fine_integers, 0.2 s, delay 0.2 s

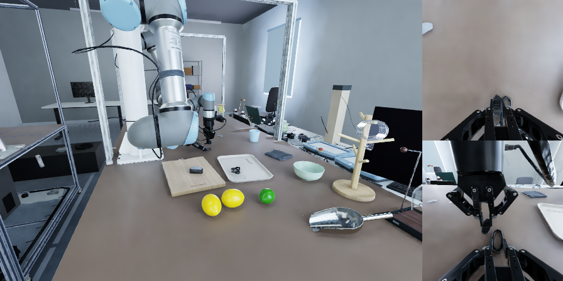R 383 -65 16, 81 13 -57, 15 -99 -1, 29. L 428 -27 45, 0 0 -100, 19 -98 0, 21. Camera 49 -1247 464, 29 91 -31, 95 -31 0
38278,-6455,1605,-27087,-2058,-14178,2928,42831,-2722,4514,31228,2956,-14,2134

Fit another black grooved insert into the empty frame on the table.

38278,-6454,1606,-27089,-2064,-14170,11,41968,-4151,3877,31237,2939,-19,15
